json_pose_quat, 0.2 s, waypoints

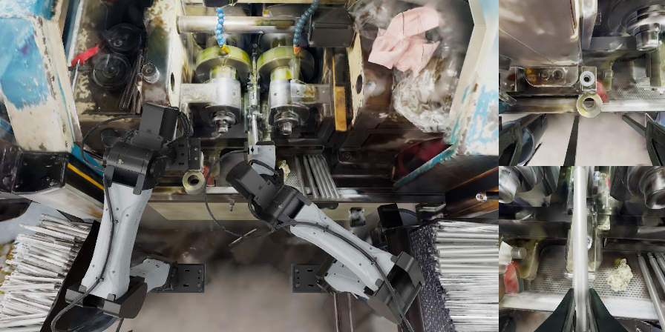R 267 -26 207, 69 8 -72, 8 -100 -3, 12. L 275 176 308, 44 0 -90, 0 -100 0, 98. Camera -17 -1 1064, 32 0 -95, 0 -100 0
{"right": {"position": [0.267, -0.026, 0.207], "rotation": [0.029, -0.928, -0.031, -0.371], "gripper": 0.012}, "left": {"position": [0.275, 0.176, 0.308], "rotation": [0.002, -0.974, 0.001, -0.226], "gripper": 0.098}}

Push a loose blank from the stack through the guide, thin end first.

{"right": {"position": [0.273, -0.026, 0.211], "rotation": [0.028, -0.929, -0.018, -0.368], "gripper": 0.000}, "left": {"position": [0.274, 0.176, 0.308]}}
